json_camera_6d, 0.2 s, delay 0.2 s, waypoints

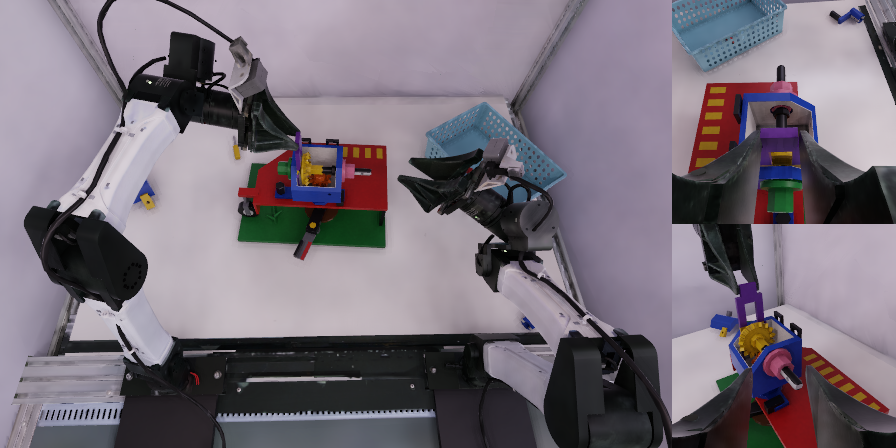R 134 -93 652, -81 -59 -3, 53 -75 41, 39. L -78 -157 675, 98 14 17, -5 89 -46, 25. Camera 837, 1 -47 -88
{"right": {"position": [0.134, -0.093, 0.652], "rotation": [0.262, -0.315, -0.912, 0.525, -0.746, 0.409], "gripper": 0.039}, "left": {"position": [-0.078, -0.157, 0.675], "rotation": [0.213, -0.441, -0.872, -0.046, 0.887, -0.460], "gripper": 0.025}}

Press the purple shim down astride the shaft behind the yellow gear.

{"right": {"position": [0.135, -0.094, 0.652], "rotation": [0.265, -0.314, -0.912, 0.524, -0.747, 0.410], "gripper": 0.039}, "left": {"position": [-0.082, -0.158, 0.670], "rotation": [0.201, -0.442, -0.874, -0.051, 0.886, -0.460], "gripper": 0.000}}
